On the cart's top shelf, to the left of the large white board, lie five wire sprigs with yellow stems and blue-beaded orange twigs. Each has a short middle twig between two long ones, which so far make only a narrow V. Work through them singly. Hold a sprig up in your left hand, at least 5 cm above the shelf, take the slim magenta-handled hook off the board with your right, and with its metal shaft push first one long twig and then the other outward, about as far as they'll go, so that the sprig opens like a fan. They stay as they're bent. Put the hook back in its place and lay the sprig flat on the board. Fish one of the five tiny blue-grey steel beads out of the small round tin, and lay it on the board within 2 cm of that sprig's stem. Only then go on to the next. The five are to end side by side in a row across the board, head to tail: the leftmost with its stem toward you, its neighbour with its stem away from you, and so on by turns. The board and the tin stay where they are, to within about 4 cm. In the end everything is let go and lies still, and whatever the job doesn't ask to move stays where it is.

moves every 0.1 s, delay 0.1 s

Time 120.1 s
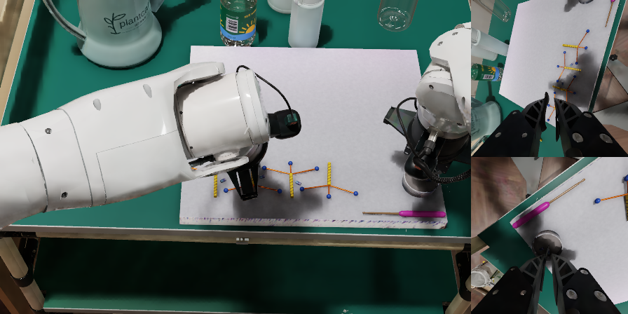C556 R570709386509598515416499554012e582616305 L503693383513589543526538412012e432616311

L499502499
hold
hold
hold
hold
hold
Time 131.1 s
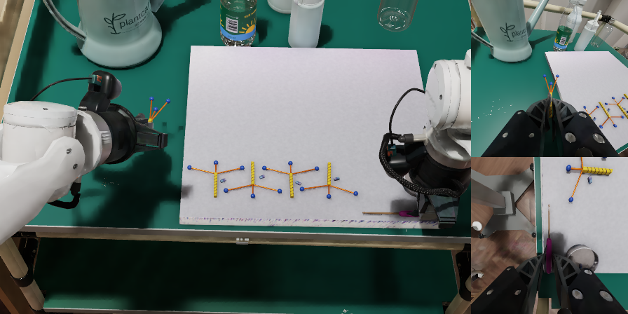C556 R566710369500600500502500600013e591617300 L469696396534569563594480471004e406634289

R500500500500500500493 L522495494499497494496
R500500500500500500493 L529494493499497492496
R500493500500500500493 L533492493499497491496
R500486500 L532493492499497492496
R494484505505501506493 L533493492499497492496
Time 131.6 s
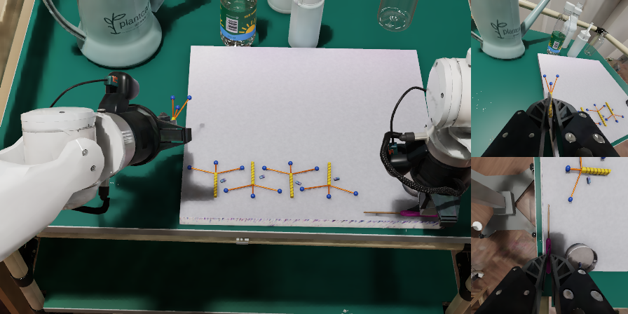C556 R567709369500600500502500600008e592617299 L479692393538566565592468478004e407637289

R489486509509503512493 L532493491499497492496
R482488515510503514493 L532493492498498492496
R474491520510502514493 L532493492498498492496
R480496512506501508493 L520496495500498495496
R483498512504501507493 L518497494499499496496
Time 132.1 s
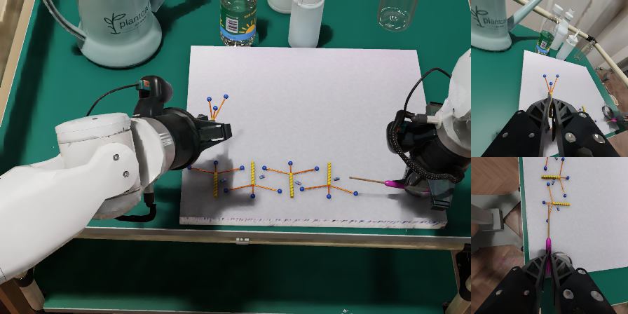C556 R560702377482597516508485599008e597617296 L493688390543562565588456484004e411640291

R475497519506502510493 L519496495499498495496
R475497520506502510493 L522494495499498494496
R475498519506501509493 L521496494499498494496
R473498522507502510493 L522495494499498493496
R475499519506501510493 L520496494498499494496
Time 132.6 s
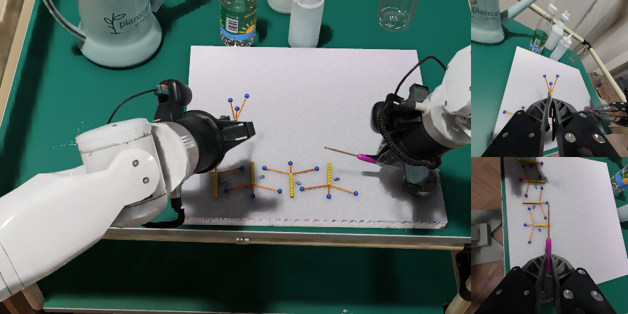C556 R549700387469591528514475596008e595620297 L501686388545560566585448489004e414643291

R476500518506501511493 L518496495498498493496
R477499518507502511493 L517495496499497493496
R481500513505502509493 L515497495499498494496
R484499509506502511493 L513496496498498493496
R485498509508502513493 L511496498498498492496
